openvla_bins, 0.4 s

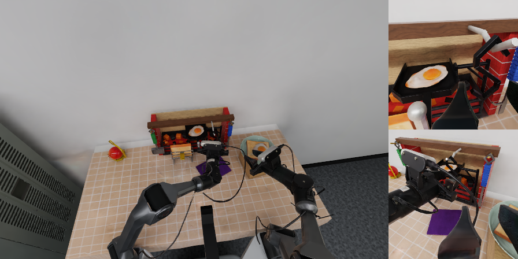R 240 110 783, -53 -36 77, 82 -44 36, 42. L 95 55 921, 11 -66 74, 99 8 -8, 54. Camera 939, -3 -65 -76

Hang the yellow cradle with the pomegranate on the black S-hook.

128 128 128 128 128 128 110 122 153 101 128 131 128 146
